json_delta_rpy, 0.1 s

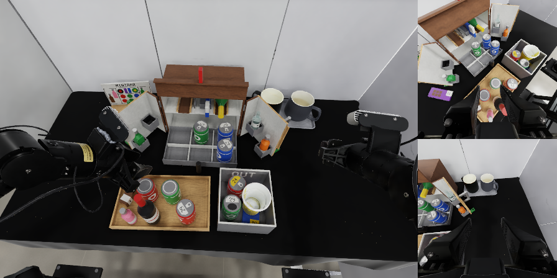R 283 -340 235, 72 -7 -69, -12 -99 -2, 61. L 243 107 224, 41 -43 -81, -72 -69 0, 40. Camera 21 -49 638, 57 1 -82, 2 -100 0

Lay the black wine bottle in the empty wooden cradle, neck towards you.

{"left": {"position": {"x": -8.1, "y": 2.6, "z": -2.0}, "rotation": {"roll": 0.0, "pitch": 0.1, "yaw": -2.0}}}
